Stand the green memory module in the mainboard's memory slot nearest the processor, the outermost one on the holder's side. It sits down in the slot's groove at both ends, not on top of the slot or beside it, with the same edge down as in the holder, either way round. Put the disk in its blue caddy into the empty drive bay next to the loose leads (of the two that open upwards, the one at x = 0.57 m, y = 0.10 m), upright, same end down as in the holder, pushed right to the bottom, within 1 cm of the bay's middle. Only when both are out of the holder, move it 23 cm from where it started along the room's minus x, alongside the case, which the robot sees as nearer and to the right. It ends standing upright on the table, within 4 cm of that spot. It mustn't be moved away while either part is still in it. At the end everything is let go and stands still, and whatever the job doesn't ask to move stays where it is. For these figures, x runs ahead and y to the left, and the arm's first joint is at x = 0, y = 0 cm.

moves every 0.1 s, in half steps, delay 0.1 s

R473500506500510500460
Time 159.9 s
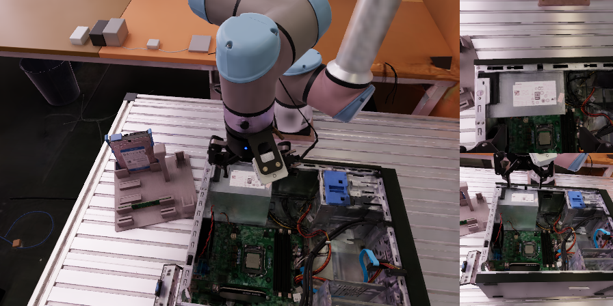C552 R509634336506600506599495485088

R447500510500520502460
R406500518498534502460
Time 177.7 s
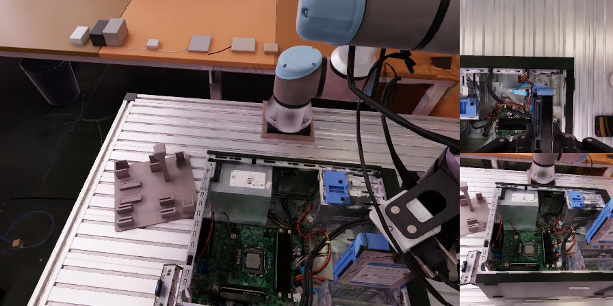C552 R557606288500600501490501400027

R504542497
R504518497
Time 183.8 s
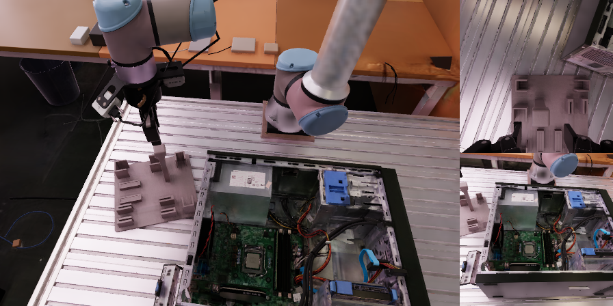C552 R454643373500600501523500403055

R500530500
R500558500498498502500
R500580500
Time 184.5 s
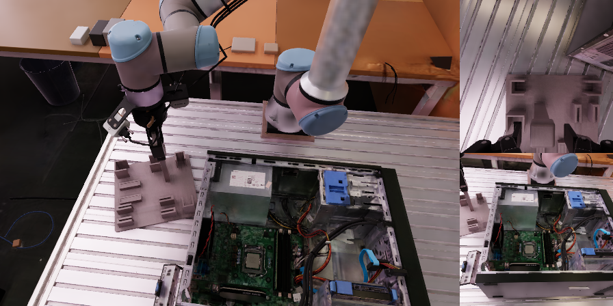C552 R454660373499600500524500403055

R500512500500500500460
R500500500500500500460
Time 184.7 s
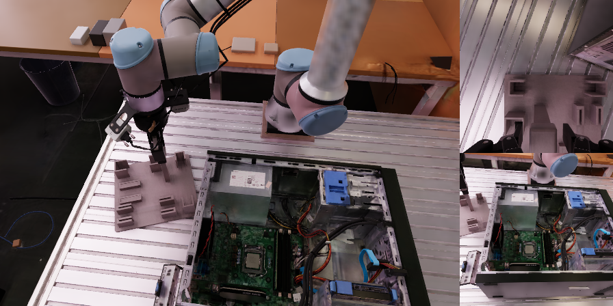C552 R454661373499600500524500403037

R500500500500500500464
R500500500500500500470
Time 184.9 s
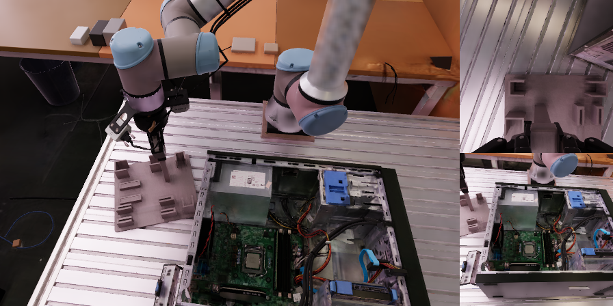C552 R454661373499600500524500403031

R500500500500502500470
R501480504500500500470
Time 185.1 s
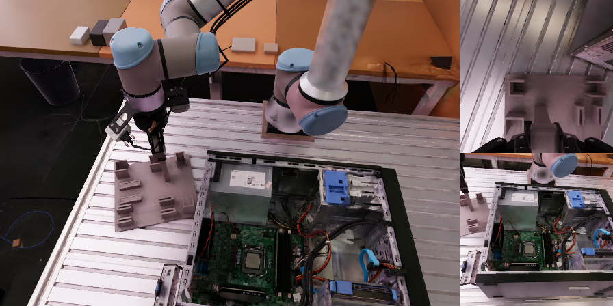C552 R454661373499600500524500403031

R501462506
R501458534
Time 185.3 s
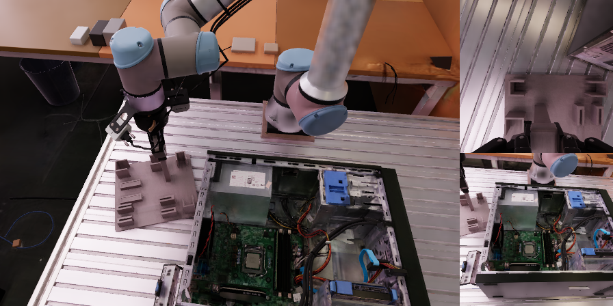C552 R454660373500600500524500403031

R501474561
R506488596
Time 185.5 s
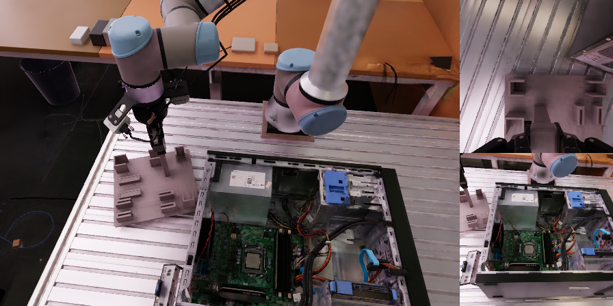C552 R454656378499600500524500403031

R508496606
R511498616
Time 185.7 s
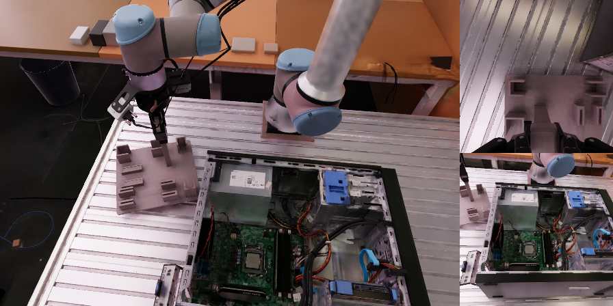C552 R455655388499600500524500403031

R509500614
R509498616
